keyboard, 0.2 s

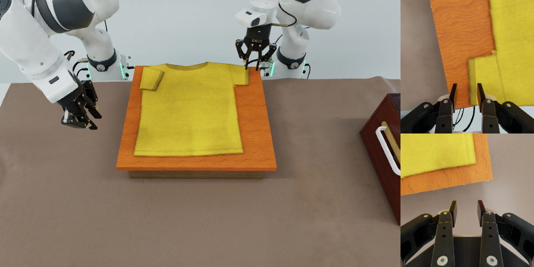R -276 630 506, 25 97 3, -17 8 -98, 34. L 189 711 821, -4 99 -17, -99 -1 15, 34. Camera 870, 1 80 59, 100 -1 0

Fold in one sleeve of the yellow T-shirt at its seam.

L> a2 f6 w3
